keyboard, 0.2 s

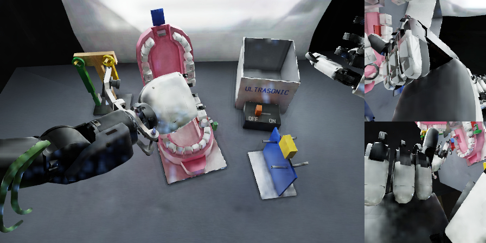R 235 251 274, -27 83 49, 87 42 -24, 64, tips 37 117 71, 39 29 80, 25 72 4, 39 72 -9, 54 69 -26. L -59 391 304, 8 98 20, 86 -17 47, 20, tips 32 -91 67, 31 -47 68, 17 -69 6, 32 -69 -7, 46 -70 -20. Camera 485, -4 81 59, 100 5 0

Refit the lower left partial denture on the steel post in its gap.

R> x2 L> a5 f3 w4 i2 e2 j2 x20
